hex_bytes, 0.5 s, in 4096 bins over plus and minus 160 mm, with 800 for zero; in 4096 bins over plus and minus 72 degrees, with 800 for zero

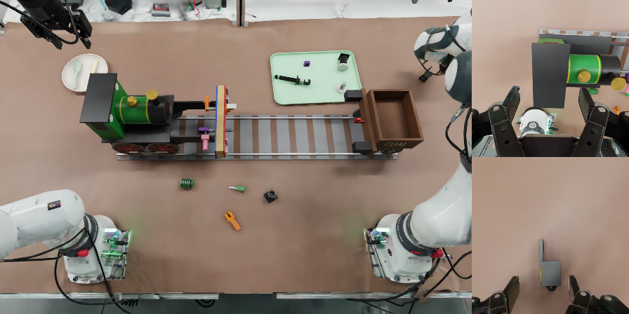R 806 967 757, 21 96 18, 64 0 -77, 59. L -432 582 535, 0 100 0, 100 0 4, 70. Camera 1039, -1 94 35, 100 1 0

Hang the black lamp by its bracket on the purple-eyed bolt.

7FA8018058008008004F07FF8007FF8008018062DD
